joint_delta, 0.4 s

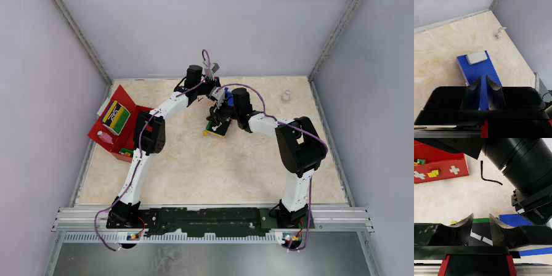R joints 25 111 68 17 -34 -16, 434 -10 102, 43 82 -38, 88 -47 -2, 40. L joints -26 149 129 -6 37 -18, 555 -82 100, 39 -85 -34, -66 -52 54, 11. Camera -107 -19 862, 48 3 -88, 0 -100 -3

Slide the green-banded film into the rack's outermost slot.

R496510502507488493460 L504488466525490492489
